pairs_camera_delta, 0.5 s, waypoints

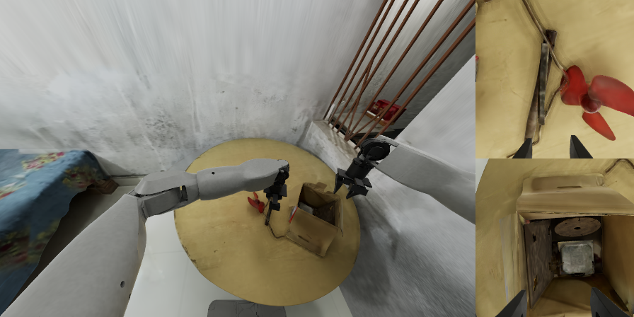R 433 147 555, -14 86 48, -84 -36 40, 44. L 173 203 670, 1 75 67, -97 -15 18, 25. Base. Camera 817, 0 -74 -67

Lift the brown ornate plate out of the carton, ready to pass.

R: position x=+0 y=+1 z=-1 rotation rx=+0.4 ry=+0.5 rz=+0.3 grip=-1 | L: position x=+1 y=-1 z=+0 rotation rx=-0.5 ry=+0.0 rz=+0.1 grip=-1 | base forward=+25 left=-3 turn_left=+0.1
